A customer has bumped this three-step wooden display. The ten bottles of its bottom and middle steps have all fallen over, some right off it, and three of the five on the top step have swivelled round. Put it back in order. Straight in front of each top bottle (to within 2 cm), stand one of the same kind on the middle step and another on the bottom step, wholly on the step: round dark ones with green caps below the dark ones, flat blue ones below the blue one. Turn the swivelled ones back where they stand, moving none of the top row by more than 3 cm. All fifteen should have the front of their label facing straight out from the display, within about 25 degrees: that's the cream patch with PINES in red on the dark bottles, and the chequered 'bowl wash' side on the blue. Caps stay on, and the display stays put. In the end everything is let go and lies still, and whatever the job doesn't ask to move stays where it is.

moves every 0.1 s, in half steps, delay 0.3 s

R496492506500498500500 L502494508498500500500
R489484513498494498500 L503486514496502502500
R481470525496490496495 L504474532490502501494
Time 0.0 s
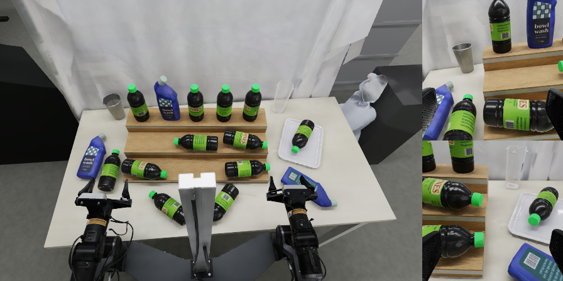C556 R571698341502527596600495499099 L420687336496516599599514501100

R474456537494486494495 L505458546488502501494
R467448548492482494493 L506452564486502503492
R463446556490480493495 L508450575484504505494
R461446560492480492493 L510452581484504505493
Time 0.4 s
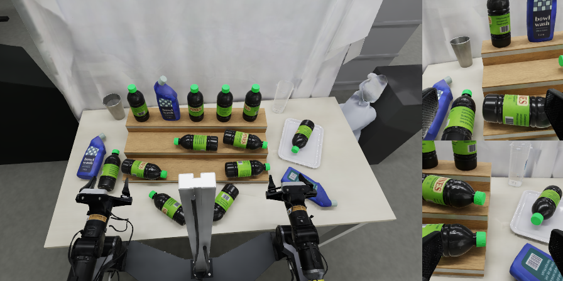C556 R569696344499532595600493504095 L420687339497524597599514500095

R461448562492482492495 L510454581484504503495
R460452564492482492494 L510456583484504503493
R460454564492482492495 L510462583484506505495
R458454564493482490494 L510468581482506505493
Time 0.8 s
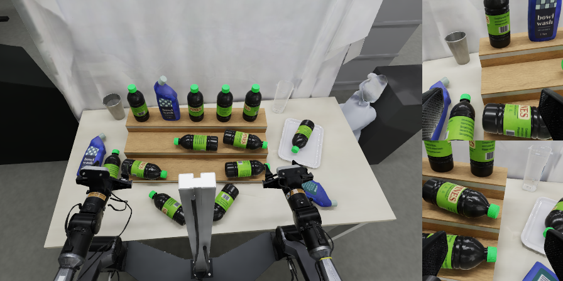C556 R563689353490539592599491514087 L421680351497536593599515497085

R458456564493482490495 L510470581482506503495
R456460564490482491494 L512470581482506501493
R457462562490482493495 L510470581482506499495
R455464562490482493494 L510472581482506499493
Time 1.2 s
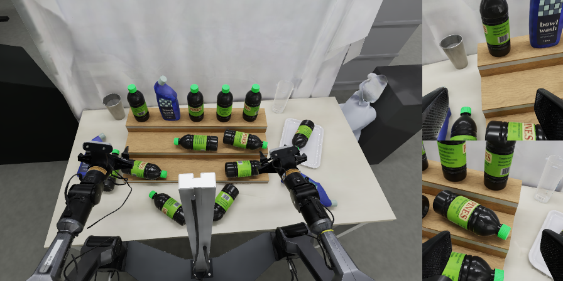C556 R557682362485543589596487523081 L422675363498543590598518493078

R455464562490482493495 L508472579484508497495
R455464562490482493494 L506472578484510497493
R455466562490480495495 L504474578484510495495
R455466560492478498494 L504474580484512493500
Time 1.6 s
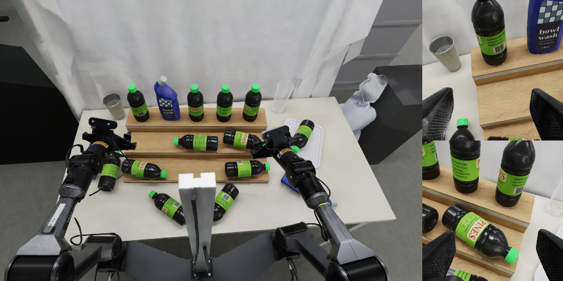C556 R551676373478549584593485533074 L424671377502553585598517487069

R455466562492478498495 L504474580486514493500
R458468564494478500495 L504474580488516491500
R462468564494478500500 L504474580488518491500
R462470564494476502500 L502476582489518489500
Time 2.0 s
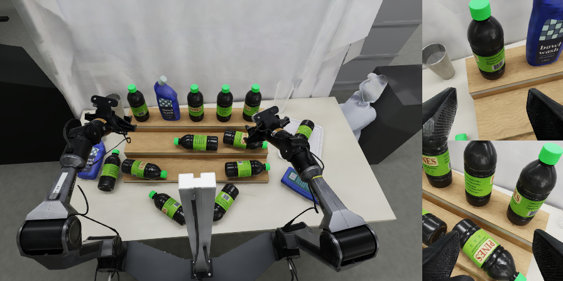C556 R542670385469555578588485545065 L424666393509561579597513479064

R462470564494474504500 L500478582489520489500
R476480543496482502500 L501486556492514492500
R476482545496480504500 L503490556493518490500
R473480553496478504500 L504490566493522488500
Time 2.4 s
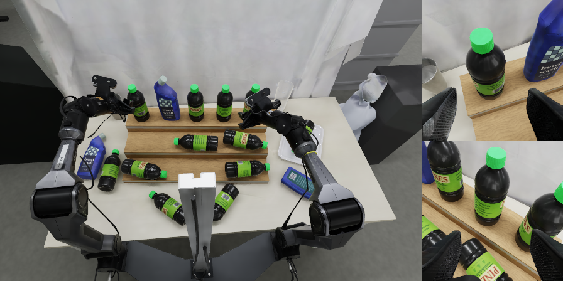C556 R536665395460557572582488555063 L424663406518565574595508470064

R480484543498482504500 L503492552495518490500
R480490543498482506500 L505498524496510494500
R480492545498480506500 L504498504498504496500
R479492547498480506500 L504492500
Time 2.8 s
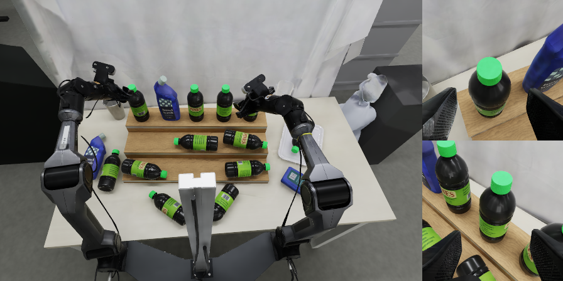C556 R531662404450558565575491565063 L424662418529567568592501460064

R486494529500486506500 L504492500
R489500523500488506500 L502492500
R491502522498488506500 L502496500
R491502524498488504500
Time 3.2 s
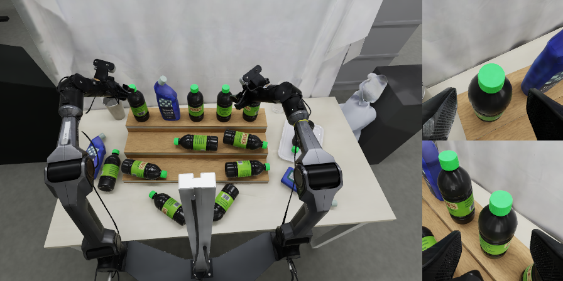C556 R528662411444557560570494571063 L424662419531567567591500459064

R493504520498490504500
R493502516500492504500
R493502514500492504500
R493500514500492504500
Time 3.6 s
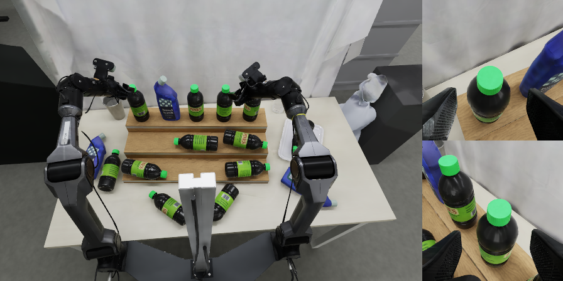C556 R527663415438557555565497576063 L425662419532567567591499458064

R495500514500492504500
R497500510500494504500
R500498504
R500496502
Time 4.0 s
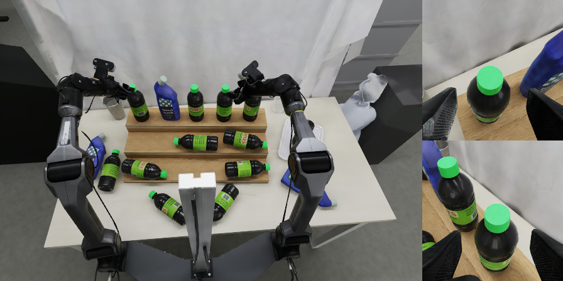C556 R525664418436556552562499578063 L425662419532567567591499458064

R500494500
R500494500
R500496500
hold
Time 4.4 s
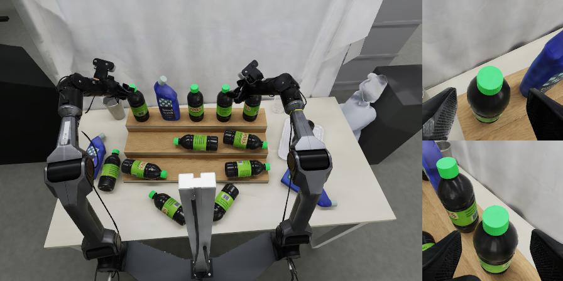C556 R525664418435555551562500579063 L425662419532567567591499458064

hold
hold
hold
hold
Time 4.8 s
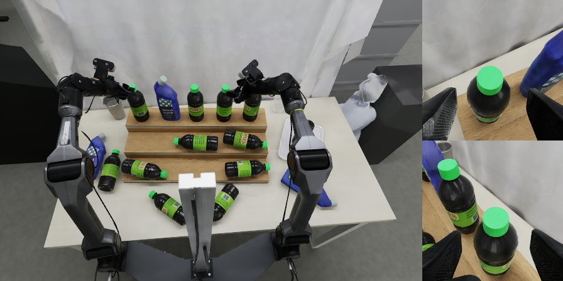C556 R525664418434555551561500579063 L425662419532567567591499458064

R498504506
R493506510
R485514517
R475520523502502500500
R467524526
R460524528
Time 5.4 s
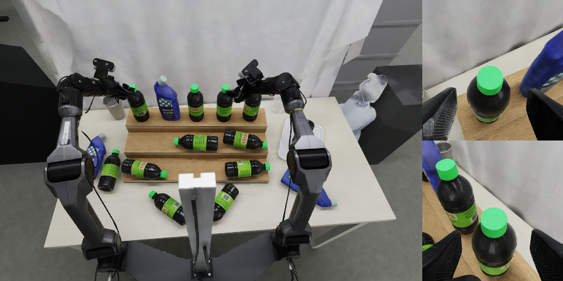C556 R525665420434555551561500579063 L425662419532567567591499458064

R463520524
R469514518500500500500
R479508511
R490502505
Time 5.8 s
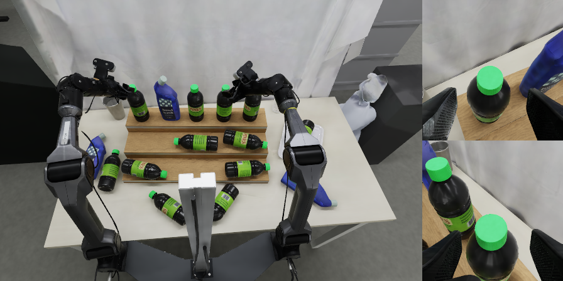C556 R520669424434555551561500579063 L425662419532567567591499458064

R494500502
R496500502
R496500502502502498460
R496502500500502498460
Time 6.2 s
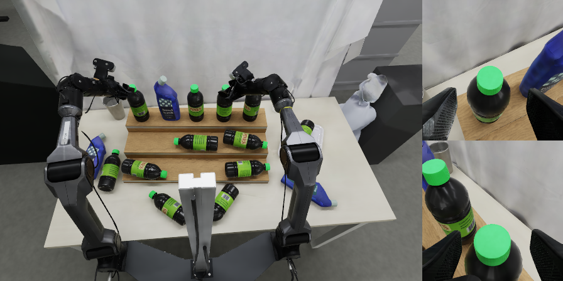C556 R518670425433554551561500579063 L425662419532567567591499458064

R496502500500502498460
R498502500500500498476
R500502500500500500477
R502502500500500500477
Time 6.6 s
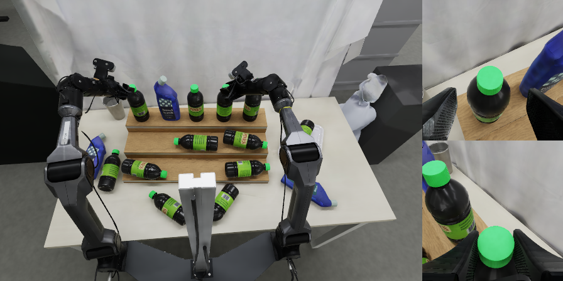C556 R518670425434554551561500579030 L425662419532567567591499458064

hold
R504490504502508502490
R508480508504516502490
R509458511508526504490
R511438511514534507490
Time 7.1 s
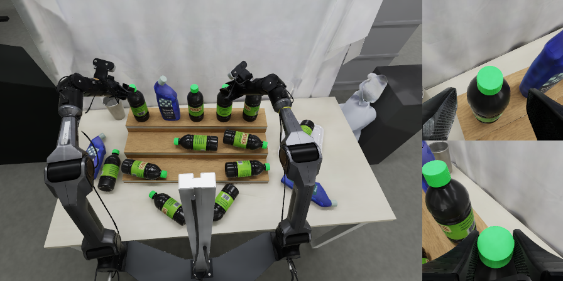C556 R517670425434555552561500579029 L425662419532567567591499458064

R518428509516542509490
R522418509520548509490
R520418509521550511490
R518416509521552511490
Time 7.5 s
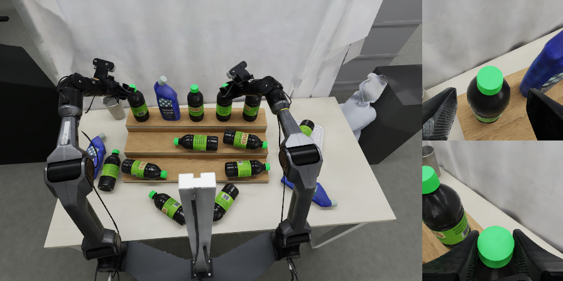C556 R518670426443555561573501568029 L425662419532567567591499458064

R510416507521550511490
R506416504521546511490
R506418504521546511490
R508422502521546511490
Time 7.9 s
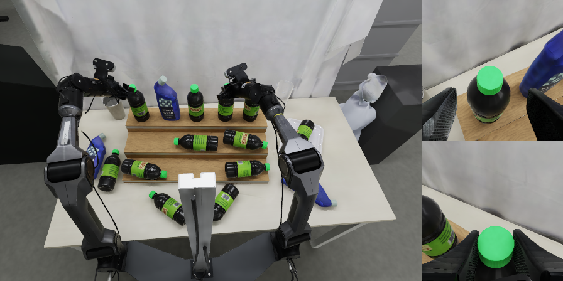C556 R520670427462556573589500546029 L425662419532567567591499458064

R508424502519546511490
R508428502518546509490
R506430504518546509490
R506432502518546507490
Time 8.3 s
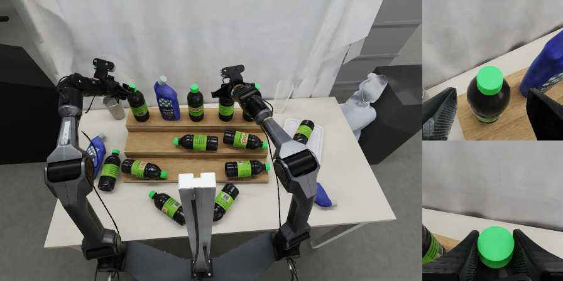C556 R521670427481556581597499523029 L425662419532567567591499458064

R506430502518540507490
R504430502518536505490
R502430502518526505490
R502432502518520505490
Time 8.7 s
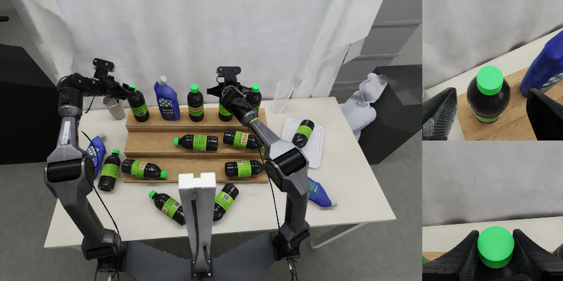C556 R521670427507556583600499493029 L425662419532567567591499458064

R502442500514512505490
R504452500512506503490
R504464500510502503490
R504470500508502500490
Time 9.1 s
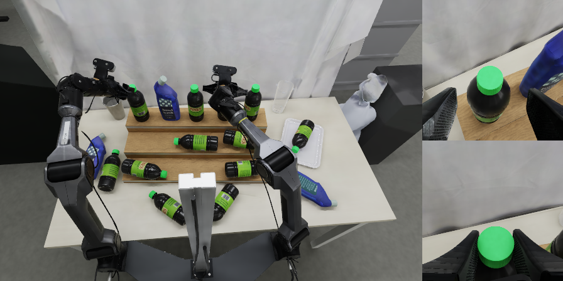C556 R521669428517555582598499481029 L425662419532567567591499458064

R504476500508502500490
R504482500506502500490
R504480500
R504486500
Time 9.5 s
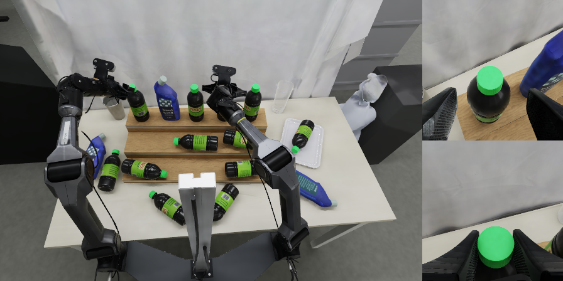C556 R520670428518556581598499479029 L425662419532567567591499458064

R504492500502500500490
R504498500
R504502500500500498490
R504504500
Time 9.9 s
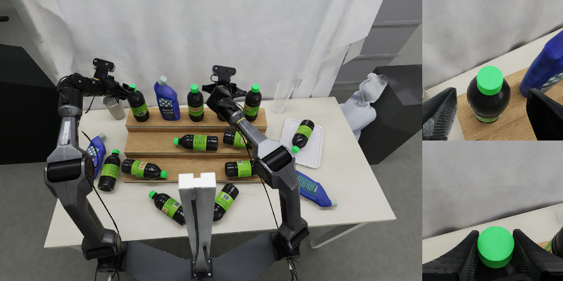C556 R520670428518555581598500478029 L425662419532567567591499458064

R504502500
R504502500
R504502500500502498533
R504502500500502498533
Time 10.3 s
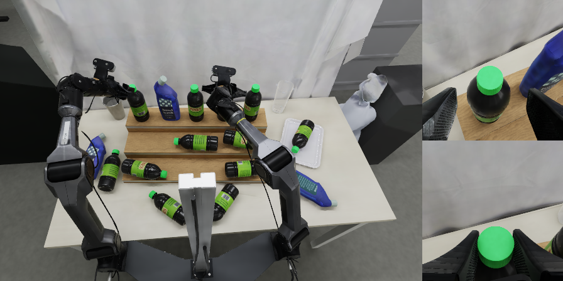C556 R520670428518555582598500479029 L425662419532567567591499458064

R504502500500502498526
R502502500500500498507
hold
hold
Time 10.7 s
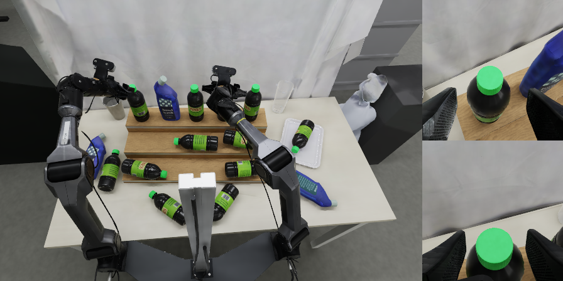C556 R521670428518555582598500478061 L425662419532567567591499458064

hold
hold
hold
hold
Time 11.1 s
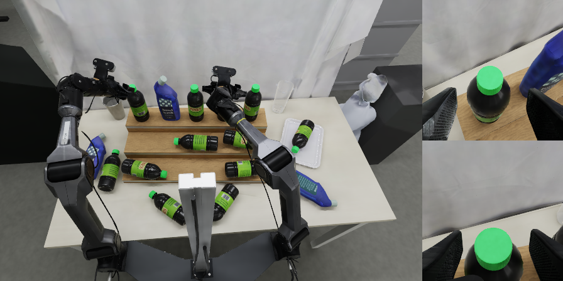C556 R521670428519555581598499478061 L425662419532567567591499458064

hold
R494498502500492500500
R488498501500484500500
R486498501500474500500
R486494499502468502500
R490492497502462502500
R492492498502456502500
R492490498502454502500
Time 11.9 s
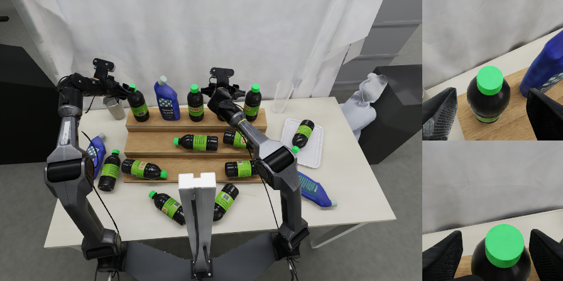C556 R518671427509555583600498490061 L425662419532567567591499458064

R494490496502454502500
R494488496502454502500
R496488496502454502500
R498486498502456502500
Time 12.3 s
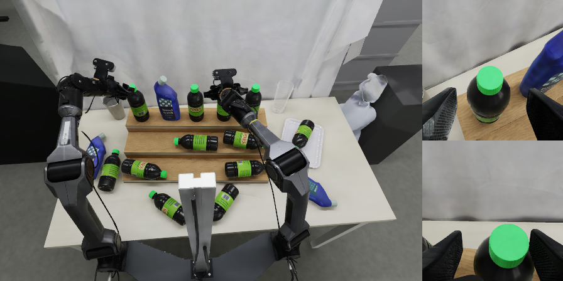C556 R517672427489556582599498515061 L425662419532567567591499458064

R498486498504458502500
R496486496504458504500
R498486496504458504500
R500488496502460502500
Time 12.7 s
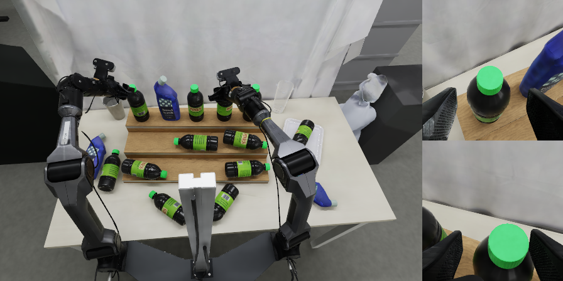C556 R516672426468557576592498540061 L425662419532567567591499458064

R502488498502464502500
R504490502502472502500
R506492506502478504500
R504492504500486504500
